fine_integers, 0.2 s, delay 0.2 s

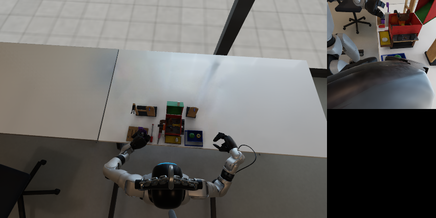R 238 -276 181, 11 86 -49, 99 -13 -2, 13, tips -29 72 132, -27 89 124, -56 38 53. L 311 162 46, 70 -5 -71, 10 -98 17, 16, tips 28 71 127, 28 94 123, 58 42 50. Camera 26 15 1137, 40 1 -92, 3 -100 0
23795,-27615,18135,-17043,-14731,-9707,1326,-2887,7190,13226,-2651,8908,12387,-5611,3850,5301,31110,16155,4617,27870,2392,11420,1595,2826,7102,12652,2849,9358,12301,5832,4249,5036

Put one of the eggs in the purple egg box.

23821,-27589,18146,-17038,-14737,-9717,1949,-2887,7197,13225,-2647,8897,12382,-5611,3851,5298,31245,16035,4695,27844,2382,11425,2453,2827,7102,12651,2854,9373,12306,5832,4249,5036
